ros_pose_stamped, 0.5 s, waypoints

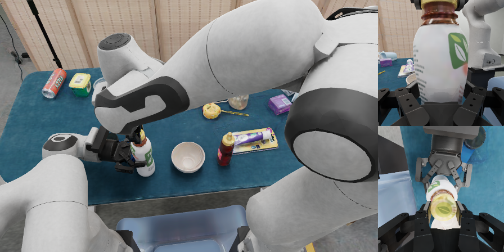R 286 132 219, 2 0 -100, 100 -5 2, 37. L 283 122 100, -17 -99 0, -99 17 0, 55. Camera -200 0 871, 62 -3 -79, -4 -100 0
right_pose: {position: {x: 0.2862, y: 0.1324, z: 0.2186}, orientation: {x: 0.725, y: 0.689, z: 0.006, w: 0.008}}
right_gripper: {position: 0.0368}
left_pose: {position: {x: 0.2830, y: 0.1218, z: 0.0999}, orientation: {x: 0.454, y: -0.542, z: 0.456, w: 0.540}}
left_gripper: {position: 0.0553}

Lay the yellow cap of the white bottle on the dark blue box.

right_pose: {position: {x: 0.2842, y: 0.1353, z: 0.2379}, orientation: {x: 0.717, y: 0.697, z: -0.005, w: 0.002}}
right_gripper: {position: 0.0004}
left_pose: {position: {x: 0.2820, y: 0.1227, z: 0.0959}, orientation: {x: 0.457, y: -0.547, z: 0.451, w: 0.537}}
left_gripper: {position: 0.0169}
